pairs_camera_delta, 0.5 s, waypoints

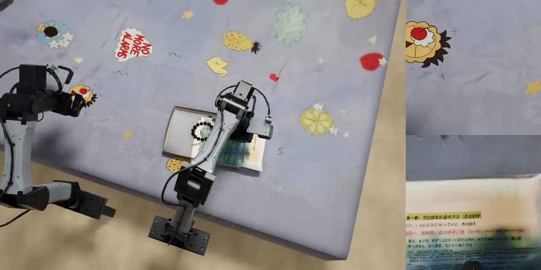R 160 5 1243, 42 40 81, -21 92 -34, 0. L -417 -115 1132, 15 -18 97, 95 29 -10, 98. Camera 1366, 0 -29 -96

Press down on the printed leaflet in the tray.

R: position x=+37 y=+0 z=-35 rotation rx=-0.7 ry=-6.1 rz=-1.8 | L: position x=+0 y=+0 z=+0 grip=+1
